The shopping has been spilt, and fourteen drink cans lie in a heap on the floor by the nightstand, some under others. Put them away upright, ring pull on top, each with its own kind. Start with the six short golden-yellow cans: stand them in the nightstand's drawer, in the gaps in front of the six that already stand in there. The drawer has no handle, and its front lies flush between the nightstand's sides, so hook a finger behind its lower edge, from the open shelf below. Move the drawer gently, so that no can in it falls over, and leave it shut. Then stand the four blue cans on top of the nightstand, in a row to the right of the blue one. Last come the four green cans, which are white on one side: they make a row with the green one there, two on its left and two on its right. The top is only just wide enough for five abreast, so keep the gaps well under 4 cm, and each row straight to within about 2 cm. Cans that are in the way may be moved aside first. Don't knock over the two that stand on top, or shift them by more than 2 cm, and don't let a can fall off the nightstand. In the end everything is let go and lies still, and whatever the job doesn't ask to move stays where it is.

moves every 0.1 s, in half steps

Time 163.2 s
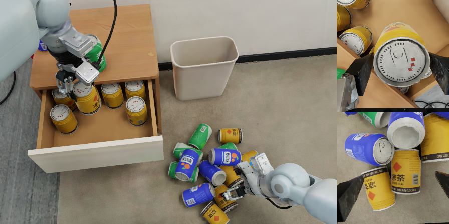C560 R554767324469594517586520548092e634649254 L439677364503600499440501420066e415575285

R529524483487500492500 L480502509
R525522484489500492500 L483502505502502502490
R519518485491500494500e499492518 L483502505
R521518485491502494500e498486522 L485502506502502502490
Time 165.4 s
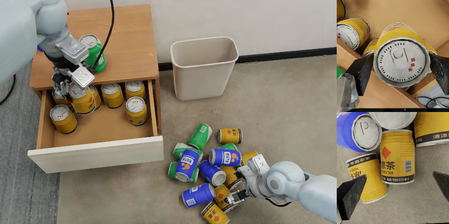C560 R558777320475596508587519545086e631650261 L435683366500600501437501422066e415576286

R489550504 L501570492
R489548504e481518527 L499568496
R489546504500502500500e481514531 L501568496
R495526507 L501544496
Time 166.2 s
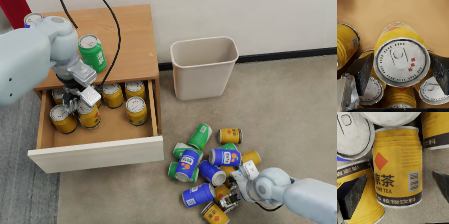C560 R554791321475597508588519544085e625658266 L435702365500600500437500422066e413586291

R497516506e492494525 L500518502
R496514510 L500518502
R495516507 L500520500
R493514505 L500520500
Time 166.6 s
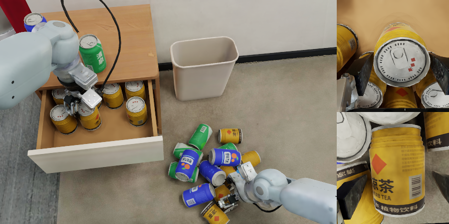C560 R554794321475597508588519544085e624658270 L435705366500600500437500422066e413588291

R495514505 L500518500e490518500
R495512505e491498519 L500516500e488518500
R495510503502500500460e492494521 L502510498500498498515
R497506506502500500460 L500504500500498500515
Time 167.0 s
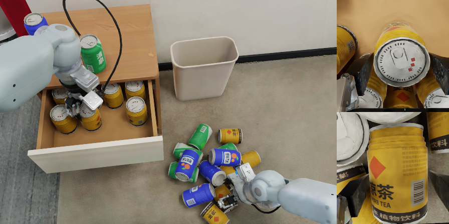C560 R553796321475597508588519544070e622658272 L435707366500600501437501422071e412590292

R497504506500500500460 L498502500500500500513
R499502506500500500460
R499502506502500498460
R499502506502500498460
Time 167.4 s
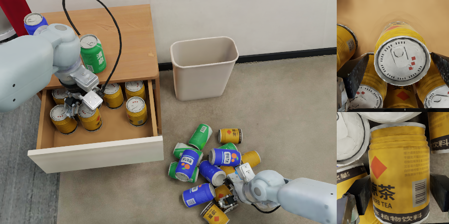C560 R553796321475597508588519544065e622658272 L435707366500600501437501422079e412590292

R499502506
R499502506
R499502506
R499502506
R501476506 L502478500
R503452505 L500454500
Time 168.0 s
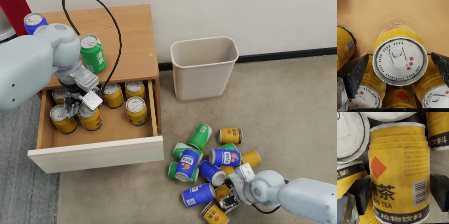C560 R554795320477597508588518544065e623657272 L435705365500600500437500422079e412589291

R499428506 L502432502
R492420511 L502428502
R490416511 L506430501500498498500
R490418511505498505490 L508430499
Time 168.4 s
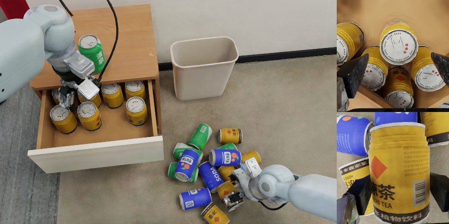C560 R556781320477597508588518544065e629648269 L435692365501600500438500422079e412584289

R484418514509494506490e523448494 L530446493495490493516
R481420515511494506490e519450495 L551462486490484488516
R473422518513490506490 L559486483486480486512
R470424519515488507490 L564498482486480486500
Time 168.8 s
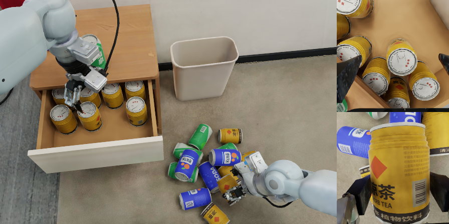C560 R553767322473595513585517549065e633640267 L445686362510599493448499415095e413583289

R464426522521486508490 L564504480486480486500
R459426528523486510490 L566502480486480484500
R455428525523484510490 L566504480486480484500
R457428529525484510490 L564504480486480486500e516508511
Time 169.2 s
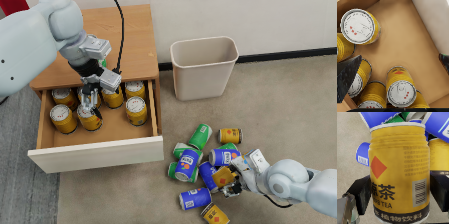C560 R547754326467591524579513560065e635634263 L459686358523596486461496408095e414586291

R457430529525484510490 L566504478484480485500e516508511
R457430527525484510490 L562504482486480488500
R457428527525484510490 L562504482486480486500
R457428527525482510490 L568504479486482484500
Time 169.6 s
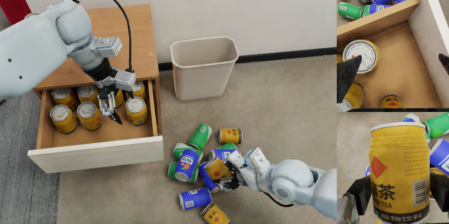C560 R539742331459585534571507570065e637631261 L472687354536591481474490404095e415588292

R457428527527482510490 L566504478485482483500
R459428528527484510490 L564504478484480485500
R459428526525484508490 L564504480486478486500
R457428527525484508490 L567504476486480484500
